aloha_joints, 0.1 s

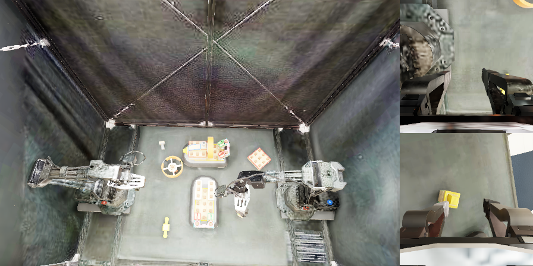R joints -6 1 31 31 72 -7, -72 -180 113, -51 -13 -85, -85 26 47, 52. L joints 1 -44 43 0 90 -90, -2 334 200, 0 -1 -100, 0 -100 1, 45. Camera -219 19 1228, 44 2 -90, 3 -100 0
[0.022, -0.769, 0.749, -0.004, 1.573, -1.567, 0.86, -0.109, 0.010, 0.547, 0.536, 1.253, -0.115, 0.99]

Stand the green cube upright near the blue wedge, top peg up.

[0.022, -0.769, 0.749, -0.004, 1.573, -1.567, 0.87, -0.100, 0.046, 0.493, 0.523, 1.301, -0.302, 1.00]
